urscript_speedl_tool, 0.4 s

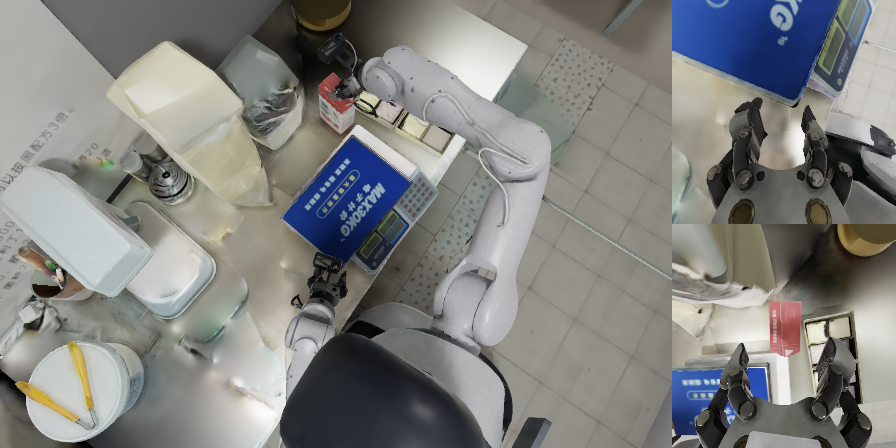R 19 964 600, -43 81 40, 69 0 73, 99. L -10 1108 112, 20 71 68, 96 0 -28, 50. Camera 1214, 0 98 22, 100 0 0

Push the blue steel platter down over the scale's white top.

speedl(in_tool([0.000, 0.000, 0.000, 0.00, 0.00, 0.00]), a=5) # right
rq_move(44) # right
speedl(in_tool([0.018, 0.003, 0.018, -0.01, -0.01, -0.01]), a=5) # left
rq_move(148) # left
